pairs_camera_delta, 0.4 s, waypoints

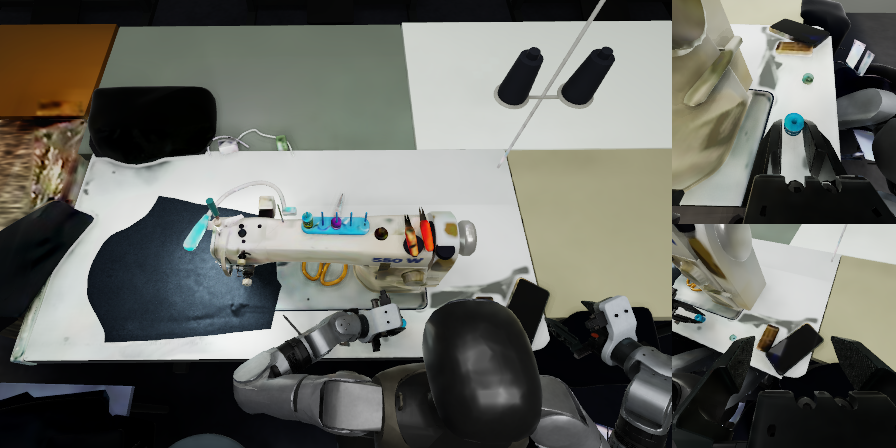R 438 169 755, -32 -38 87, 93 -31 21, 82. L 144 220 884, 82 8 57, 19 90 -40, 20. Camera 937, 0 -45 -90

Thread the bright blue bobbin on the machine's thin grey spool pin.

R: position x=+0 y=+0 z=+0 | L: position x=+5 y=-24 z=-34 rotation rx=+11.8 ry=-5.5 rz=+26.3 grip=-20
